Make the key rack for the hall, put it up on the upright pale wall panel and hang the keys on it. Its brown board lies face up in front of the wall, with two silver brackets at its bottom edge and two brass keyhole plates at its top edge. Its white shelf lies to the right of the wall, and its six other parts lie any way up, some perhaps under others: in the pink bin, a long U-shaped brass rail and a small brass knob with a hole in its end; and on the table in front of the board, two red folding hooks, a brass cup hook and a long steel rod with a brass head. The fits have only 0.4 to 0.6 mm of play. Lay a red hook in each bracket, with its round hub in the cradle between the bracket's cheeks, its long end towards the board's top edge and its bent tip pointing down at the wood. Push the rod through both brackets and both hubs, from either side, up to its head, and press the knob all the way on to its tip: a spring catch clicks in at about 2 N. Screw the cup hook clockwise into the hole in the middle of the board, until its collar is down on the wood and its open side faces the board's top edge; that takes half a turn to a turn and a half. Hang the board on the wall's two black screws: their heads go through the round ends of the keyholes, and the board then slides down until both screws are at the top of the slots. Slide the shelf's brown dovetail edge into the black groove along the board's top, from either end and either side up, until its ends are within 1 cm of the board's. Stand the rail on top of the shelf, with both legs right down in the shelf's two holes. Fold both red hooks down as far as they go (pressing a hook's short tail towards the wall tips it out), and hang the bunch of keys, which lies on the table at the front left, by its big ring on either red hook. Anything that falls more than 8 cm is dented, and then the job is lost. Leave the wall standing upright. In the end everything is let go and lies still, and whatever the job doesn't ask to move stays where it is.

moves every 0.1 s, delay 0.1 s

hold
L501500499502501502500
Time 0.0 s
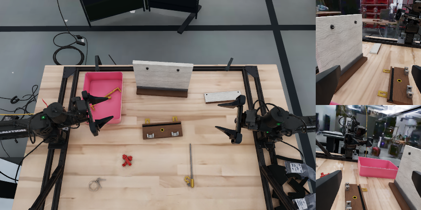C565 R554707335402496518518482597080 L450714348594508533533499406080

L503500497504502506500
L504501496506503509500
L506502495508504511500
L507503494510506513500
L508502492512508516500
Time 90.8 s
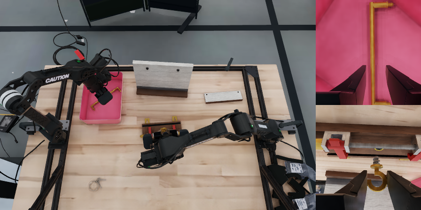C565 R504745334491567573401501487022 L432748381513599509562499422021

R496499507506500501490
R497501505504501501490
R498502504504501501490
R499503503503500501490
R499503503503500501490
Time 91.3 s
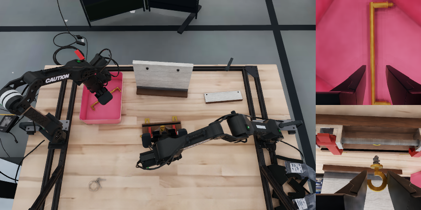C565 R503746337491561579401501488022 L432748381513599509562499422021

R499503503
R498501502502500501490
R499503501
R500505501
R500505501
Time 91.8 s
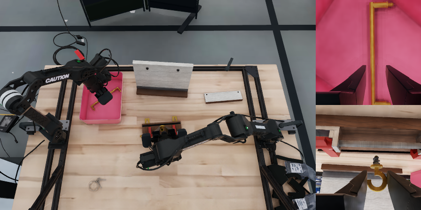C565 R503747338490559580401500487022 L432748381513599509562499422021

R500504500
R500504500
R500505500
R500503500
hold
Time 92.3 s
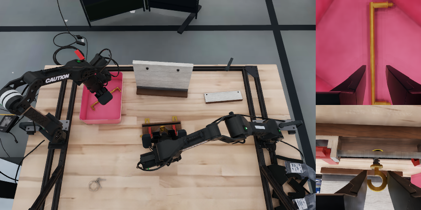C565 R503750338490559580401500487022 L432748381513599509562499422021

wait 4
R500501500
R500503500
R501505500
R500505500
R500504500
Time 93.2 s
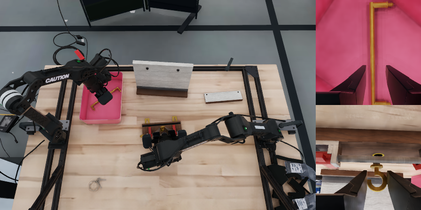C565 R503751338490559580401500487022 L432748381513599509562499422021

R500504500
R499504500
R499505500
R500504500
R500500500
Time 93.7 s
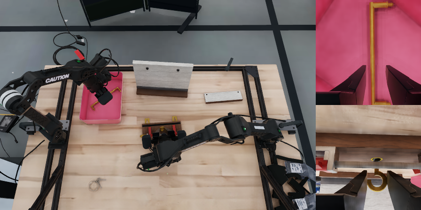C565 R502753338489559580401500487022 L432748381513599509562499422021

R500500500
hold
hold
hold
hold
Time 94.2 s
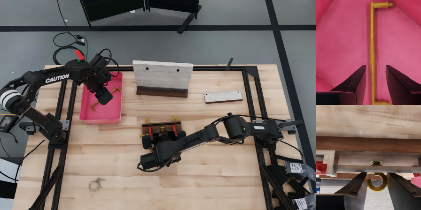C565 R503753338489559580401500487022 L432748381513599509562499422021

R500500500500500500514
R500500499500500500513
R500500500500500500511
hold
hold
hold
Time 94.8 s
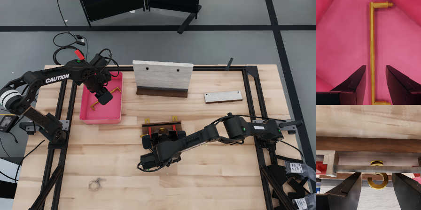C565 R503753338490559580401500487034 L432748381513599509562499422021

R500500500493500499500
R500500501485500499500
R500500501481499498500
R499499501481499498500
R499500500482499498500
R499499501482499498500
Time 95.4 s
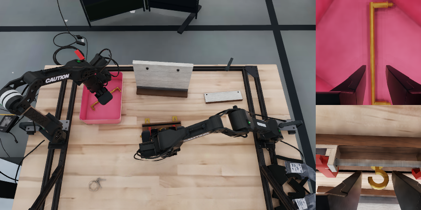C565 R503753338492580560401500488034 L432748381513599509562499422021

R499498500481499498500
R499498500481500498500
R500499500481500498500
R500499501481499498500
R499498500481499498500
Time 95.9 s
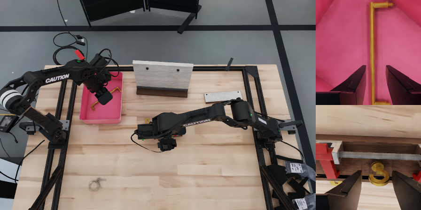C565 R503753338496595531401500488034 L432748381513599509562499422021

R499499499482499498500
R500499499482499498500
R500499500482499498500
R500500501489481498500
R500500500497463499500
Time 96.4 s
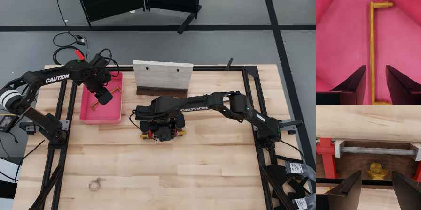C565 R503752338499600502402499482034 L432748381513599509562499422021

R500501499502453500500
R499500500502453501500
R500500501502453500500
R500500500502453500500
R500499500502453500500
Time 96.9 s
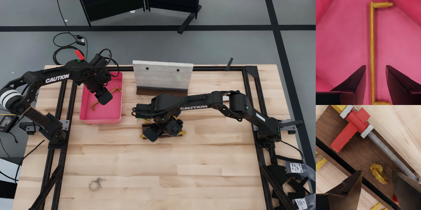C565 R503752338497600501447499415034 L432748381513599509562499422021

R501500500502453500500
R500500501501471500500
R500500501500490500500
R500499500500501500466
R500500500500500500466
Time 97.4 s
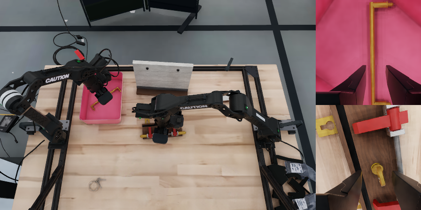C565 R503752338497600500485500401021 L432748381513599509562499422021

R500500500500500500479
hold
hold
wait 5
R500500500499517500508
R500500500499535500500
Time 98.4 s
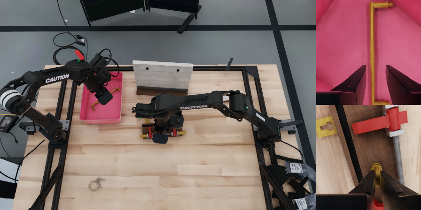C565 R503752338498600500480500402005 L432748381513599509562499422021

R499500500499544500500
R500500501499544500500
R500500501498544500500
R500501501498544500500
R500500501498544499500
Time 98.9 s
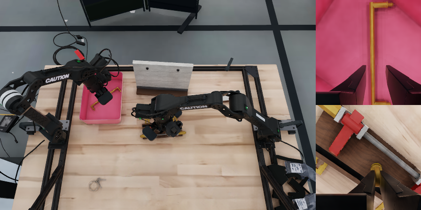C565 R503752338498600502417499444005 L432748381513599509562499422021

R500500501499544499500
R500501501499544500500
R500501501498544500500
R501501501498543500500
R500500501498544500500
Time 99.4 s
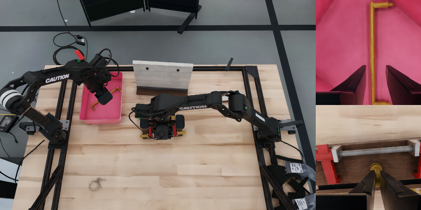C565 R503752338500600502401500516005 L432748381513599509562499422021

R500500501499544499500
R501500501499544499500
R500500501499544500500
R501501501498544500500
R501500501498544500500
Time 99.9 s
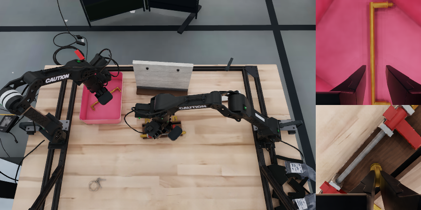C565 R502752338502600501440500580005 L432748381513599509562499422021

R501500501499544500500
R501500500499544499500
R501500500498544499500
R500500500498544500500
R501501500499544500500
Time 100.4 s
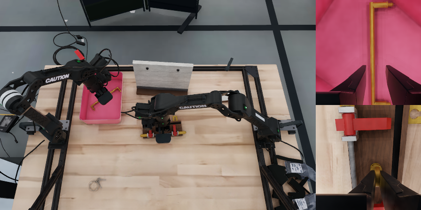C565 R502752339502600499511500599005 L432748381513599509562499422021

R501501501499544500500
R501500500498544499500
R500500500498544499500
R500500500498544500500
R501501499498544500500
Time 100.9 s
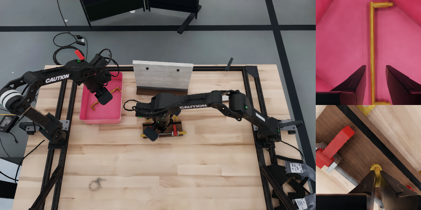C565 R503753339502600498577500564005 L432748381513599509562499422021

R500501499499544500500
R500500499499543499500
R500501499498544499500
R500500500499526500500
R501501500500509500500
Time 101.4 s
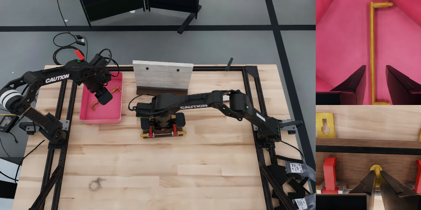C565 R503753339500600497600500499005 L432748381513599509562499422021

hold
hold
hold
R500500500500500499515
R500500500500500499515
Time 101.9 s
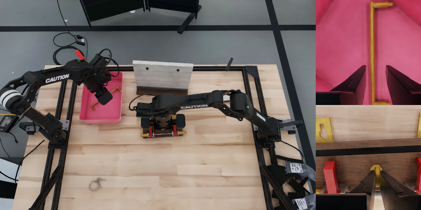C565 R503753339500600498600500501009 L432748381513599509562499422021

R500500500500500500511
hold
hold
hold
hold
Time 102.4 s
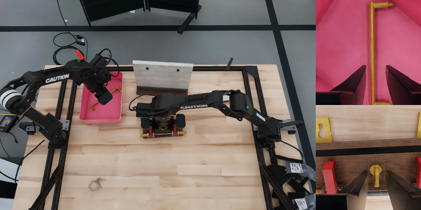C565 R503753339500600498600500501020 L432748381513599509562499422021

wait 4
R501487500500499500500
R501474501
R501476501503491503540
R501485501505484505540
R501496501506481505540
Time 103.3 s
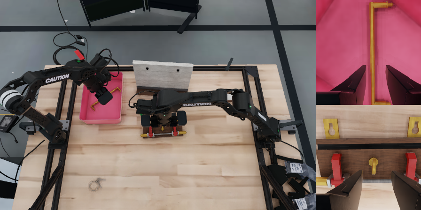C565 R503745339497600500599503512052 L432748381513599509562499422021

R502500500505481505527
R502501500506482506515
R501502500506482506505
R501502501506481506500
R502502501506481505500
